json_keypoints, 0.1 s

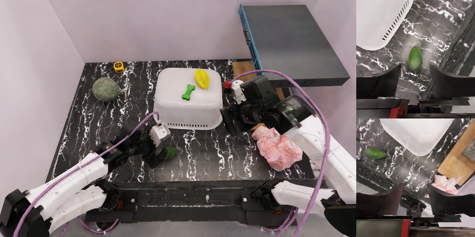R 223 -165 229, 47 30 -83, 53 -85 0, 72. L 182 114 98, 36 -66 -66, -87 -49 1, 83. Camera -116 24 852, 50 2 -86, 0 -100 -2
{"right": {"points": [166.2, -200.5, 328.7, 198.2, -126.0, 229.0, 247.2, -203.6, 229.1]}, "left": {"points": [138.8, 193.5, 176.9, 137.0, 89.3, 98.3, 226.7, 139.6, 96.8]}}

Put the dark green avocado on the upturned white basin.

{"right": {"points": [166.2, -200.5, 328.8, 197.9, -125.5, 229.0, 247.5, -204.1, 229.1]}, "left": {"points": [139.0, 191.8, 170.5, 137.8, 87.3, 92.2, 227.4, 138.4, 90.7]}}
